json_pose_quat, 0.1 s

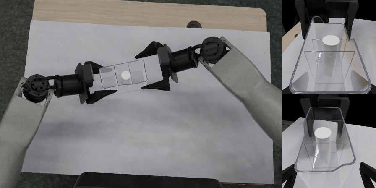R 494 21 145, -23 92 -31, 97 25 2, 89. L 464 111 140, 24 -91 -35, -97 -25 -1, 62. Camera 147 9 1272, 24 1 -97, 4 -100 0
{"right": {"position": [0.494, 0.021, 0.145], "rotation": [0.458, -0.494, -0.643, -0.365], "gripper": 0.089}, "left": {"position": [0.464, 0.111, 0.140], "rotation": [0.347, 0.648, -0.504, 0.454], "gripper": 0.062}}

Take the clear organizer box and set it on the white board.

{"right": {"position": [0.489, 0.029, 0.141], "rotation": [0.461, -0.491, -0.644, -0.362], "gripper": 0.090}, "left": {"gripper": 0.056}}
